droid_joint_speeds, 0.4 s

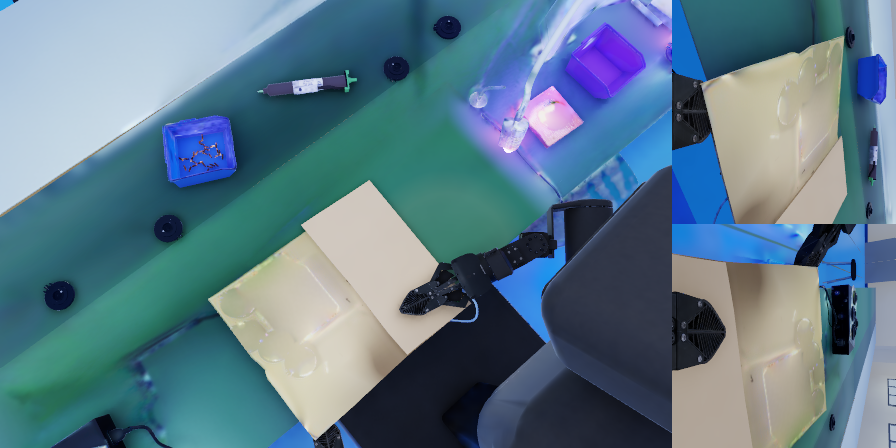R joints 20 -35 39 -93 1 -22 28, 166 29 23, 19 93 -33, 98 -20 1, 0. L joints 67 33 -4 -95 13 -37 -3, 94 271 22, 80 -32 -51, -37 -93 0, 0. Camera 185 175 959, 19 -14 -97, -61 -79 0

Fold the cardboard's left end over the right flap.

[-0.01, 0.00, 0.00, 0.02, 0.00, -0.02, 0.00, 1.00, 0.55, 0.20, 0.32, -0.69, -0.06, 0.22, 0.00, 1.00]
